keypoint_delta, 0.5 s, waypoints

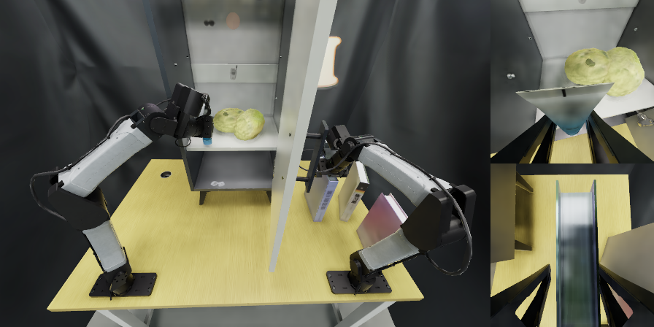R 326 502 575, 0 87 49, 100 0 1, 68. L -138 294 592, 14 42 90, 99 1 -16, 43. Camera 723, 0 61 79, 100 0 0

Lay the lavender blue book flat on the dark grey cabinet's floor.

R500500500495499501504499501 L509512547497492504506496502
